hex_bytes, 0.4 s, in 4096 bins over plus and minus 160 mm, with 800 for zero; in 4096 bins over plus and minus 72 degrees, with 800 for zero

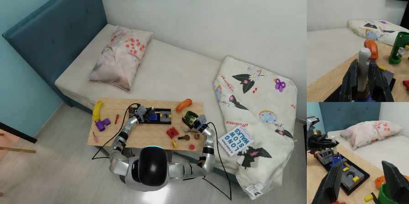R 226 937 425, -70 0 71, 71 0 70, 60. L 20 995 497, 81 -3 59, 59 -1 -81, 14. Camera 1226, 2 87 48, 100 -2 0

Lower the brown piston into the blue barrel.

8008008008008008003D47507F97FF803809803FFF
